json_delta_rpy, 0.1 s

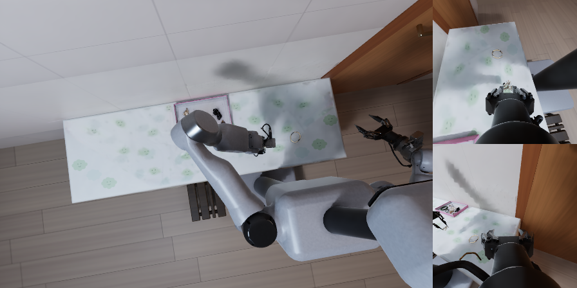R 288 -438 231, 71 33 -62, 40 -92 -3, 88. L 249 19 78, -6 -40 -91, -99 15 0, 29. Camera 212 297 1284, 8 -2 -100, -17 -99 0

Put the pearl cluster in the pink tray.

{"left": {"position": {"x": 5.6, "y": 4.2, "z": 0.0}, "rotation": {"roll": 0.0, "pitch": 0.0, "yaw": 0.3}, "grip": 0.29}}
